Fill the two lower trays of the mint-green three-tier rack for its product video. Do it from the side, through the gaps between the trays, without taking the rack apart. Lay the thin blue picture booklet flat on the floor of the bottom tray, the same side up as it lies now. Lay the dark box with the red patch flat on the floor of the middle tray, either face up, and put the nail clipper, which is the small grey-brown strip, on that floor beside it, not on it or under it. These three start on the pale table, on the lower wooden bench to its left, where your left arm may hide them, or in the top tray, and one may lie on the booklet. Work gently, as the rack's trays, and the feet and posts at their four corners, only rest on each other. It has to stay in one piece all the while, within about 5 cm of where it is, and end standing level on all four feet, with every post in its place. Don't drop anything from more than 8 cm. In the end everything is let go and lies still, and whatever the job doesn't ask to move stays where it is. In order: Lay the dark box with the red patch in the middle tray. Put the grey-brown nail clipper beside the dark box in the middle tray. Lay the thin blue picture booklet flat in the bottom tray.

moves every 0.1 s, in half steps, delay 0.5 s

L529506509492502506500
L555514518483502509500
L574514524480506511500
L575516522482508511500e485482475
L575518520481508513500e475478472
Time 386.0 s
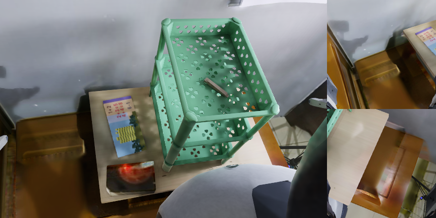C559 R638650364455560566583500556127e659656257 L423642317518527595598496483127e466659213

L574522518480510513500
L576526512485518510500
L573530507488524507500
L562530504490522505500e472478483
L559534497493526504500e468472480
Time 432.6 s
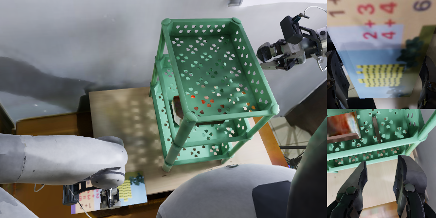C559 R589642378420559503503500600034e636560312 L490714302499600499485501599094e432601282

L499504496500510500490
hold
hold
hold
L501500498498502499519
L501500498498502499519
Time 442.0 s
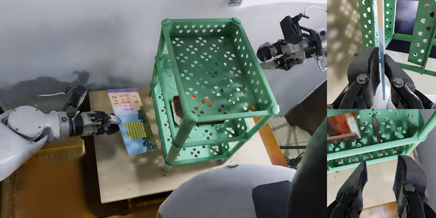C559 R589642378420559503503500600034e636560312 L496678345588535532534406510004e423614260

L506500516498510506498
L506498516498512506498
L503498511501508504498
L502498507
hold
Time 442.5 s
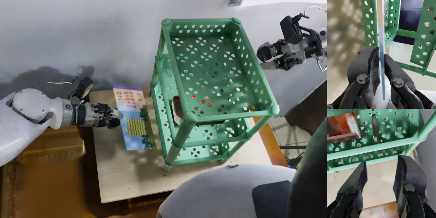C559 R589642378420559503503500600034e636560312 L497679348589540523539408510004e426615267

hold
hold
L527508506
L557518511
L563518506
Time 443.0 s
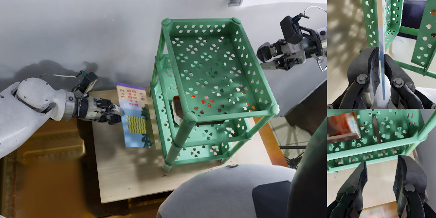C559 R589642378420559503503500600034e636560312 L498679350589542517541409509004e429615272

L562522502
L565524507
L561520506
L561520506498500499498
L564522511
L555520504
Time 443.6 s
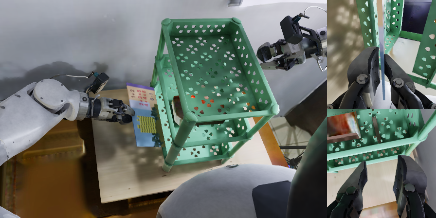C559 R589642378420559503503500600034e636560312 L507682353589543518542410508004e431618276

L549516504
L543516509
L546512505e522502523
L527508502e512498514
L520504502
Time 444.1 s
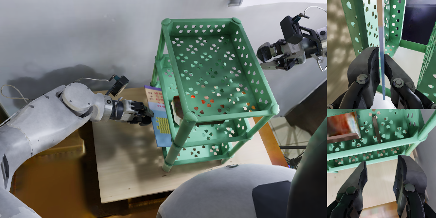C559 R589642378420559503503500600034e636560312 L522687355589542518542409509004e437622281

L519504506
L524504505
L518504503
L514504502
L514504502
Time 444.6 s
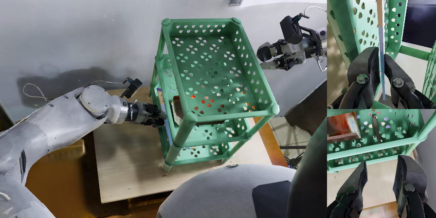C559 R589642378420559503503500600034e636560312 L531690356589543517542410509004e442624286

L514504502
L514504502
L510504501
L504502499
hold
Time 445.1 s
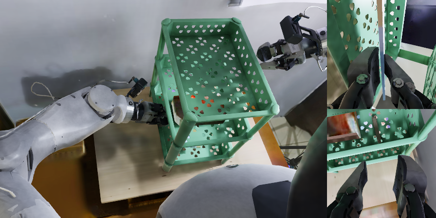C559 R589642378420559503503500600034e636560312 L536690357589543517542409509004e444625288

hold
hold
L500502500502500501514
L500502500502500501512
L502500499500500500509
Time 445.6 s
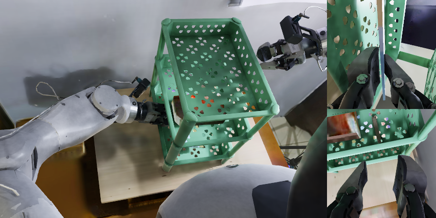C559 R589642378420559503503500600034e636560312 L538691357589543517542409509004e446625288

hold
hold
hold
hold
L478498496
L458496494
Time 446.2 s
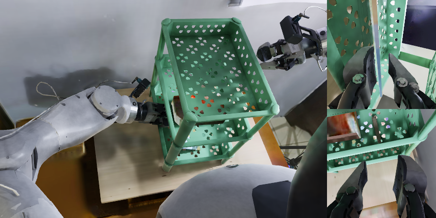C559 R589642378420559503503500600034e636560312 L538691357589543518542410508015e445625288

L446494492
L448492493
L448490491
L446490492
L440474491
L436458491
L433444493
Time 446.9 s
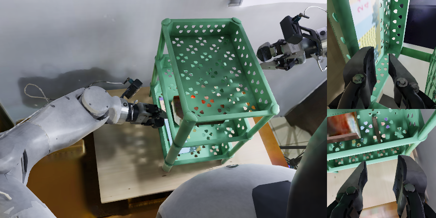C559 R589642378420559503503500600034e636560312 L530691356589543518542410509015e442624285

L435440493
L461462497
L487484500
L502496499
hold
